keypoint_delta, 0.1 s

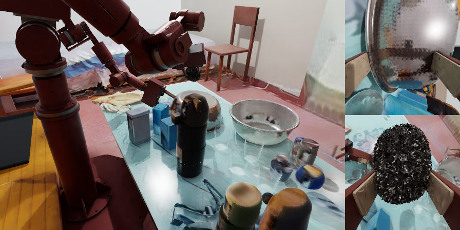R 85 323 949, 27 82 51, 96 -21 -17, 52. L -16 522 1065, 87 41 -28, 39 -91 -12, 74. Camera 590, 0 49 87, 100 0 0

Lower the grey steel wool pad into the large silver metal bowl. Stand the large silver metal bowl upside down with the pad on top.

R504509507537493493464508507 L497505500499505498496503501
